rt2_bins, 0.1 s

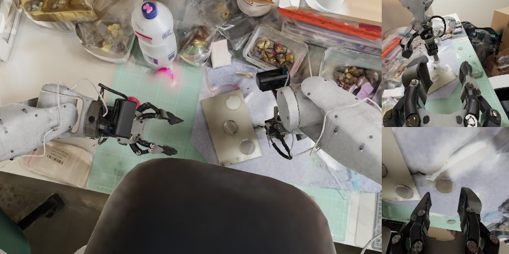R 395 -162 32, 0 0 -100, 42 -91 0, 50. L 311 68 173, 0 -100 1, -98 0 -18, 50. Camera 150 4 1100, 19 4 -98, 20 -98 0

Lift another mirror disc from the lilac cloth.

0 128 128 124 128 128 128 150 128 128 128 128 128 128 150
